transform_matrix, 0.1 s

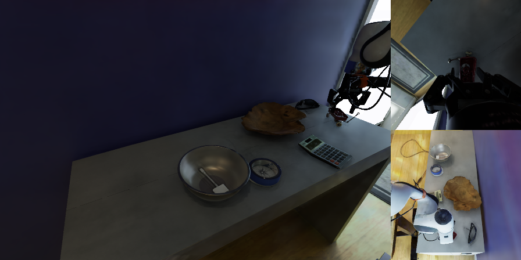R 460 -172 51, -2 -1 -100, 69 73 -2, 70. Camera 138 763 436, 74 -43 -53, -51 -86 -2
matrix: -0.726 0.688 -0.024 0.460 0.688 0.726 -0.008 -0.172 0.012 -0.023 -1.000 0.051; gripper: 0.070

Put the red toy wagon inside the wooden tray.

matrix: -0.726 0.688 -0.006 0.471 0.688 0.726 -0.006 -0.173 0.000 -0.009 -1.000 0.035; gripper: 0.069
